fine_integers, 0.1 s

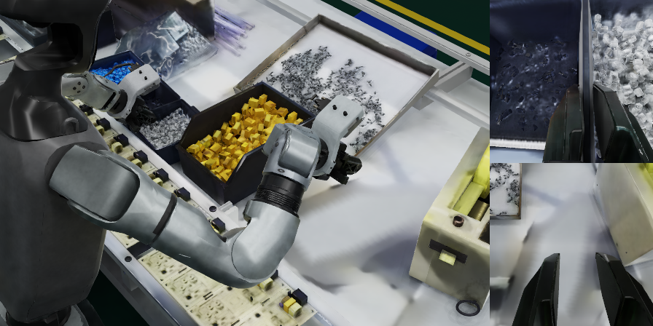R 392 -171 207, 79 3 -61, 3 -100 0, 27. L 312 294 48, 68 6 -73, -7 -99 -14, 10. Camera -210 -664 889, 47 58 -67, 78 -63 0
39153,-17146,20705,-28032,-475,-13790,2670,31246,29398,4833,-28249,1690,-11027,963

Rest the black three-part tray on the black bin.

39160,-17127,20715,-28023,-478,-13793,2824,33027,29679,7229,-27541,1701,-12135,0
